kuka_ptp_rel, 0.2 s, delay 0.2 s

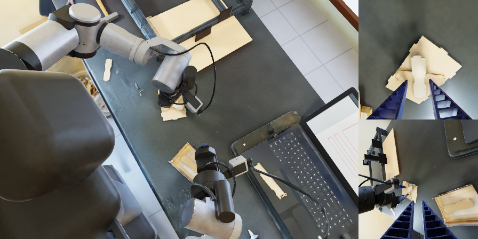R joints -2 -28 0 -138 -54 80 -40, 332 -110 151, 50 55 -67, -18 -68 -71, 17. L joints -59 37 -60 -90 59 87 103, 363 114 20, 1 0 -100, -97 -25 -1, 41. Camera 159 -212 1043, 17 24 -96, 81 -59 0

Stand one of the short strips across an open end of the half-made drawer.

R: GRIP(15.9)
L: PTP_REL {A1 -0.09, A2 -0.16, A3 -0.08, A4 0.18, A5 -0.05, A6 0.16, A7 0.00}
L: GRIP(28.4)
